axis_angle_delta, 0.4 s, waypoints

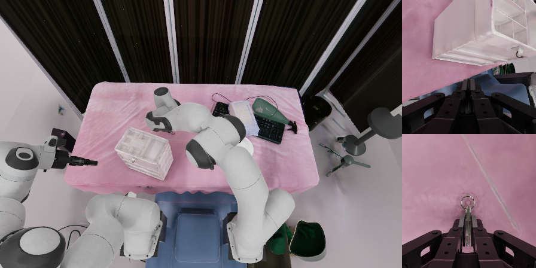R 525 176 26, -7 -2 -100, -84 53 5, 6. L 214 458 252, 18 -68 -71, -23 -73 65, 1. Camera -112 -8 1159, 48 -1 -88, 3 -100 2

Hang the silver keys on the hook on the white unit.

right position: -0.1 -0.1 2.4; rotation: 0.00 -0.06 1.00 3.1; gripper: 0.0
left position: 0.0 0.0 0.0; rotation: 0.48 0.75 -0.45 0.1; gripper: 0.0
